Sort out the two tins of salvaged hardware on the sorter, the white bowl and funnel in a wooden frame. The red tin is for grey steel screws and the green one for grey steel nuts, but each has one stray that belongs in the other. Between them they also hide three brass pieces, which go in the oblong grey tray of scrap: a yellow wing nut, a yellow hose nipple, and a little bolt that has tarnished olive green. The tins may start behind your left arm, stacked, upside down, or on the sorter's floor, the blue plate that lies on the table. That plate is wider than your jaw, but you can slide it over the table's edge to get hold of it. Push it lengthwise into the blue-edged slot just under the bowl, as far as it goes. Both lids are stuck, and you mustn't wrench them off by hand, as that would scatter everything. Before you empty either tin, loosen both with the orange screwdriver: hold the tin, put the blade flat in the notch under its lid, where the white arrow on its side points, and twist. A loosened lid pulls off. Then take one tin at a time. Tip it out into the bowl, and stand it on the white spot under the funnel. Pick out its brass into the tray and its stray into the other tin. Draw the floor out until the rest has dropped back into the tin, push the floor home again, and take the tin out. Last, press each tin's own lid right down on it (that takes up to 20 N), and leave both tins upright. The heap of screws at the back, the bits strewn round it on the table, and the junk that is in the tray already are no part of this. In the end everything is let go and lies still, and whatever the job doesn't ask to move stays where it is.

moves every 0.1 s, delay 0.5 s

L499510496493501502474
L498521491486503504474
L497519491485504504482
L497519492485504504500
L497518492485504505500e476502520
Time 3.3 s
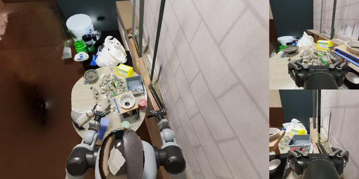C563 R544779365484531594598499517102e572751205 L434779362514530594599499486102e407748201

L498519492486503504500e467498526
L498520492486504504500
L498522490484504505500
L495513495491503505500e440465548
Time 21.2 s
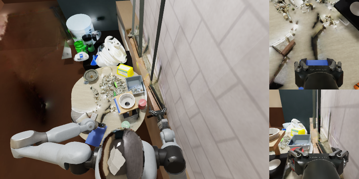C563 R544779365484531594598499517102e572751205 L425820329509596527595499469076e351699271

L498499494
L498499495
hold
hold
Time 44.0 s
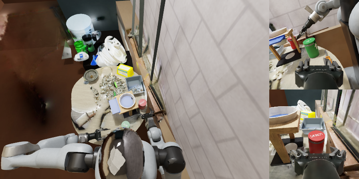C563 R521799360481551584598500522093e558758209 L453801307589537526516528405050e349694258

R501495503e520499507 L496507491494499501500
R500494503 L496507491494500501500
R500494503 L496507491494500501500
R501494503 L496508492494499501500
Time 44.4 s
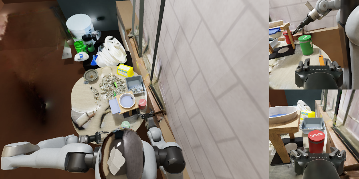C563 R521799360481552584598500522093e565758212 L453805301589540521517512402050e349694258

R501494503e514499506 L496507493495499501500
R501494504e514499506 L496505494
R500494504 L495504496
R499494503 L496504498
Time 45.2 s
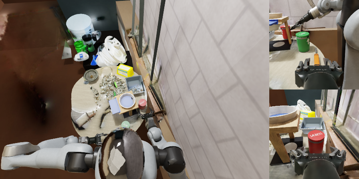C563 R521800360482552584598500522093e573758214 L453807296589542517519500402050e349695258

R501494503 L495504498
R501494503 L497502498
R501495503 L498501499
R501495503
R501495503
R501495503
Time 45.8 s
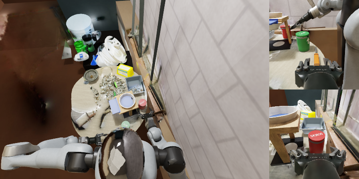C563 R521799360481552584598500522093e573758214 L452807296589542517519500402050e349695258

R501495503
R501495503
R501496502
R501498501
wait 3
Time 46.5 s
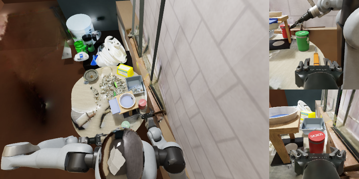C563 R521799360481551584598500522093e573758215 L452808296589543517519499402050e349695258

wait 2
L499494513500499500516
L499487525500498500516
L500482534502498500511
L502481532501498499500
L501481531
L501481531501498500500
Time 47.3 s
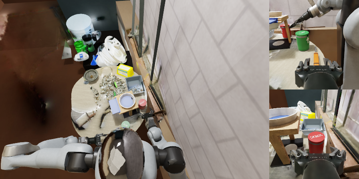C563 R521798361481551584598500522093e573758215 L452808296589543517520498402052e349694258

L501481532502497500500
L502481530501498499500
L501481531501498499500
L500481533501498500500
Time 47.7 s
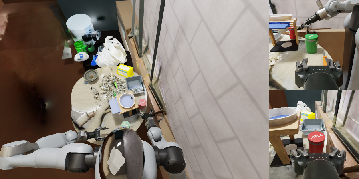C563 R521798361481551584598500522093e573758215 L450802308588543520523498403066e349692258

L500482532501498500500
L500482532502498500500
L499483532501497500500
L500482532501497499500
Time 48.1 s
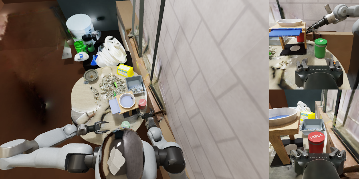C563 R521798361481551584598500522093e573758215 L450796319587543523526498404066e348690259

L501489519
L500491517
L501490519500499500500
L500487523
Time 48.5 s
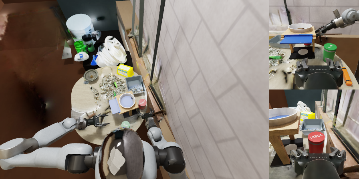C563 R521798361481551584598500522093e573758215 L448789333586544526530498405066e348690259

L501492512
L501494511501499499500
L501494511
L501493511501499500500
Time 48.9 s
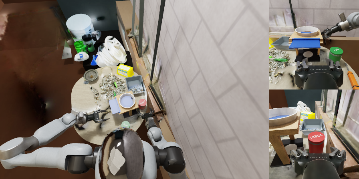C563 R521798361481551584598500522093e573758215 L448784341586544528532498405066e349692259

L501494510
L502494509
L502494508
L501494508501499499500
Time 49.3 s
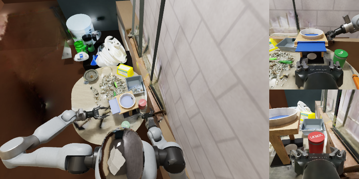C563 R521798361481551584598500522093e573758215 L447781346585543529533498406066e349693260

L501495508
L501496506
L501497504
L501498502
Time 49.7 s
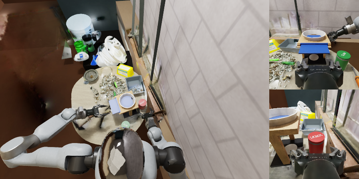C563 R521798361481551584598500522093e573758215 L447780349585544530534499406066e349694260

L502498501
L502498501
L502498501
L502498501
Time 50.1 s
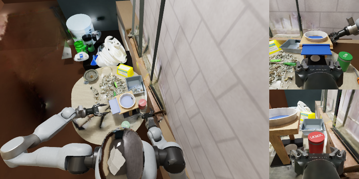C563 R521798361481551584598500522093e573758215 L447779351585543531535499406066e349695260

L502498501
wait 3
L506500502
L512499504
L509498502
L507499502
L508501503
L506499502
L505499501
L506500502
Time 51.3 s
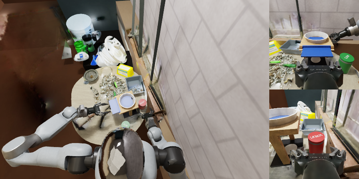C563 R521798361481551584598500522093e573758215 L450778353585543531535499406066e349697261

L507500502
L506499501
L506499502
L507500502
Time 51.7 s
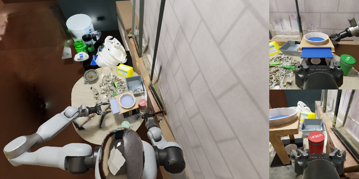C563 R521798361481551584598500522093e573758215 L452778354585543531535499406066e350700262

L504500501
L502499500
L502499499
L502499499
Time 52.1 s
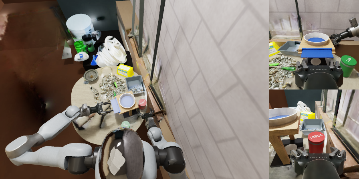C563 R521798361481551584598500522093e573758215 L454778355585543531535499406066e350701262

L502499499
L502499499
L502499499
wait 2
L491501493500500500484
L480503487500500500484
L482512478499501501489
L491518473499502502500
L496520469
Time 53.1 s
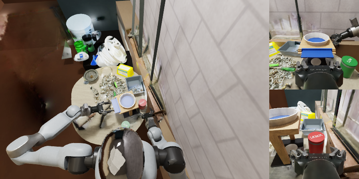C563 R521798361481551584598500522093e573758215 L455778355585543531535499406066e350703263

L497518469499502501500
L497519468499503501500
L496519470
L495519469499502501500
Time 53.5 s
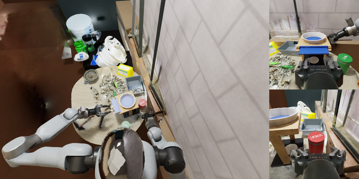C563 R521798361481551584598500522093e573758215 L452780349585542531534500406051e349697260

L496519468499503500500
L496518471
L495520470499502501500
L495520469499502502500
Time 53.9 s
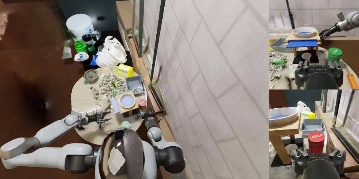C563 R521798361481551584598500522093e573758215 L452786338586542528531500405050e349693259

L495519471499502502500
L495519469
L495519470499502501500
L495519471
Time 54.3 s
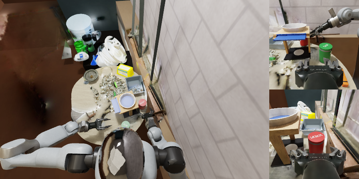C563 R521798361481551584598500522093e573758215 L453793324588541525527500404050e349692259

L495516478500501501500
L495514481
L495509490
L495508491499501501500
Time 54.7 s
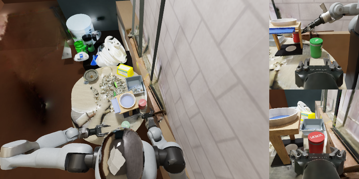C563 R521798361481551584598500522093e573758215 L453799313588542522525500403050e349692258

L496509491
L496510490
L495508491
L495507493500501501500
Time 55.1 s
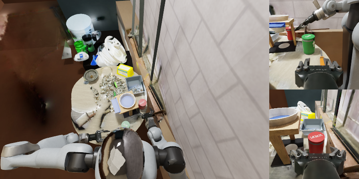C563 R521798361481551584598500522093e573758215 L453804303588542520522500403050e349694258

L495507493
L495507493
L495508493
L496506496
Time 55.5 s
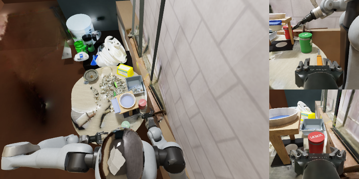C563 R521798361481551584598500522093e573758215 L453806299589542519522499402050e349695258

L496504498
L495504499
L495504499
L496504499
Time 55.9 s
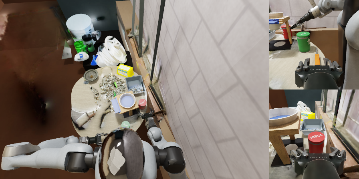C563 R521798361481551584598500522093e573758215 L453807297589542518521500402050e349695257

L496504499
L496504499
L495504499
L495504499
L497503499
L497502499
L497502499
L497502499
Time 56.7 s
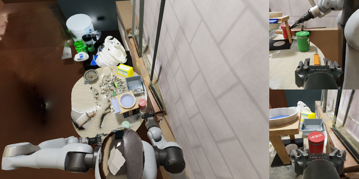C563 R521798361481551584598500522093e573758215 L453808296589542519521499402050e349696257

L497502499
L497502499
L498502499
L498502499
L498501499
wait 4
R498507508 L509505502
R496515516 L518509504
R494517519 L522508505
R494514516e504509520 L517506506
R495510514e507507519 L514505505
R497506508 L508503504
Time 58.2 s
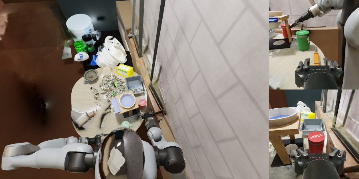C563 R521798361481551584598500521093e573758216 L453809296588543518521499402050e349696257

R498505506 L505504503
R498506506 L504506504
R497506507e507502511 L504506503
R496505506e508502511 L503506503
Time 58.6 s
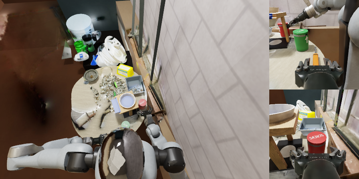C563 R519804368482550584598500521093e572762222 L460812296588543518520499402050e350703257

R498505506 L503506503
R498503503 L503503502
R498503503 L503503502
R497504504 L504504502
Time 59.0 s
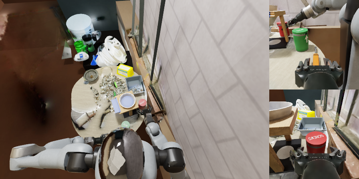C563 R519805371482550584598500521093e573763226 L462814297589543518521499402050e351706256

R497503503500500500460e505500506 L503503502500501500460
R497502500500500500460e506499504 L501501502500501500460
R499501499500499500460 L500500502500500500462
R499501499500499500460 L501500501500499500479
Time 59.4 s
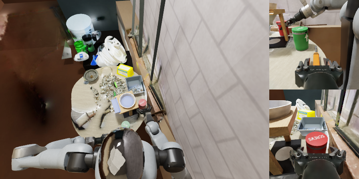C563 R518807373482550584598500521093e574764229 L463816297588543518521499402050e351708256

R499502500500500500460 L501500502500500500479
R499502500500500500460 L501500501500500500479
hold
R499502499
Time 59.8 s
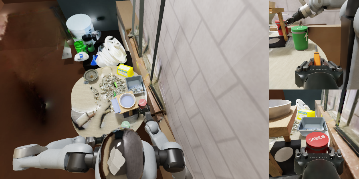C563 R518807374482550585598500521071e575764231 L463817298589543517520499402022e352709256

L501500502
R499502499
R499502499
hold
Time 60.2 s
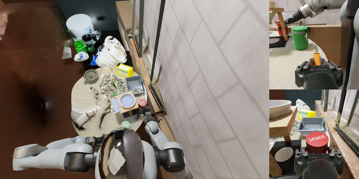C563 R518807374481550585598500522071e577764231 L463817298589543517520499402022e351708256

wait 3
R503487493499496500490 L495484501
R507472487499492500490 L490468501500498500490
R514466483502489500490 L481472501501496499490
R516466482503487500490 L476483497500496498490
R517473478501486499490 L469492497499495500490
R516472479502486500490e551457495 L465494500500494501490
R511473480502487500490e545457497 L466494499500494500490
R506477478502488499490 L466494499499495500490
R496477478502490500490 L466494499499495500490
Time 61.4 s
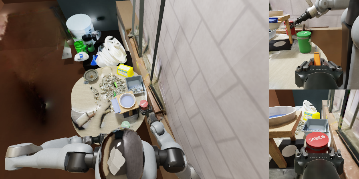C563 R520800368470551580594501535071e588757229 L457809299588543522524500403022e349698257

R492480479501491500490 L467494500499495503490
R492484489501494500490 L480497499499497503490
R498490499 L495497499
R499494502 L503496499e499502494
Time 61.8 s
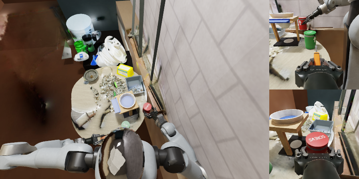C563 R526792358454551573585501553071e606741227 L444806299586543529533499405022e348689258

R499494502 L503497499e500502494
R499494502 L503497499
R499494502 L502498499
R499494502 L502498499
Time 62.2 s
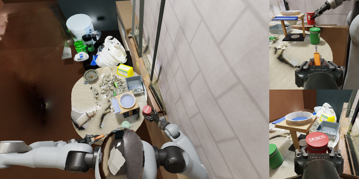C563 R524787350447552568579500561071e613732225 L433805299582547533538499407022e349681259

R499494502 L502498499
R499496501 L502498499
R499497501 L502498499
R499498500 L501498499
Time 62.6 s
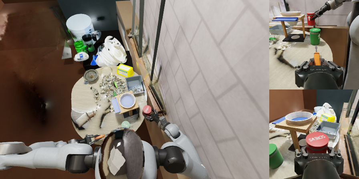C563 R524787351447552568579500561071e613732225 L433804299582546534538499408022e348682258

hold
hold
hold
R491494492501498501490 L488496501499498501490
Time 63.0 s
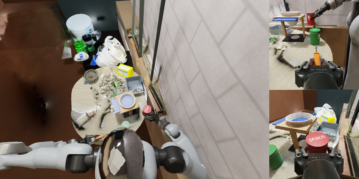C563 R524786351447551568579500561071e613732225 L433804299582546534538499408022e349681258

R491494492 L487496501499497500490
R495497496 L492499500502499497490e499504478
R490495491500497500490 L486496500501497497490e501511451
R490495491 L485498501503497496490e503522434
R484494486500496500490 L474497502503495496490e507522424
R478494480500495499490 L471495502502493495490e511525421
R472491475500494500490 L468495503501491495490e514525426
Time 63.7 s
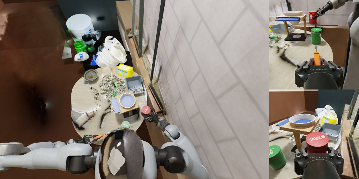C563 R521785349446550567578501562071e613731224 L430803299581547535540498408022e349679256

R472489476500495501490 L466496504501491496490e515520443
R473490477499495501490 L464497505501492500490
R472490476499494501490 L462495505501493501490
R471491479500493500490 L463495502500494501490e510503477
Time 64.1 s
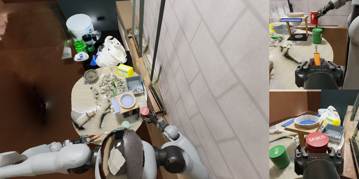C563 R517782345443550565575499566071e614730224 L423801298581546537541500409022e350680242

R470492481500493500490 L462496502500494501490
R469493484500493501490 L476498503500496501490
R467493485500492501490 L490501500e509510482
R466495488500492501490e495520520 L498501498e512515477
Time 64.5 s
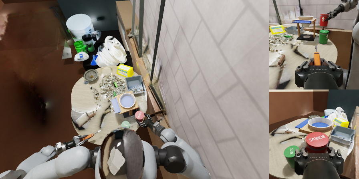C563 R508779336439550561571500571071e614729223 L412799299579542545550498414022e355685223

R465495490500491501490e493523523 L498499503
R464498492500490500490 L499500502
R464499494500491501490 Le511514483
R464499495500491501490 Le515519478
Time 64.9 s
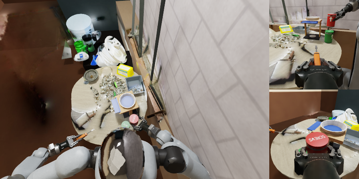C563 R495776327432550554562500578071e613732226 L399797299576542550556498417022e358686217

R464500494500490500490 L498499503
R464499495501490500490e485523534 L498499503
R464500494500491501490e485521534 Le512515485
R465503495500492501490 Le516520481
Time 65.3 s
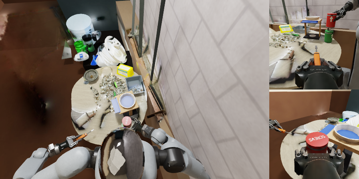C563 R481775322426550544551500586071e609742235 L399797299575542550556498417022e361690211

R466506496500492500490 L498499503
R468510498500493500490 L498499502
R469513500500494500490 Le511513490
R470517500500496500490 Le514516488
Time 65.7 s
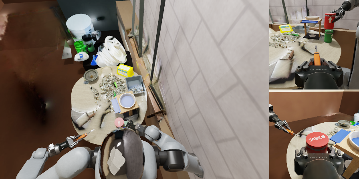C563 R467775319420550534539500592071e602752246 L399797299575542550556498417022e364695206

R471519502500497500490 L499499502
R472522503e482510519 L498500502
R473524505e482508518 Le508510494
R474526504499498500490 Le510512492
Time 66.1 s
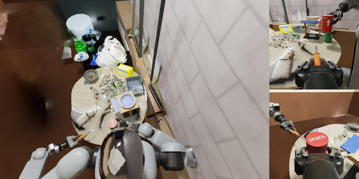C563 R454778318417550526530500596071e595759258 L399797299575542550556498417022e368700202

R474526503 L498500501
R475525505
R476523503500499499490
R483515502 Le506506496
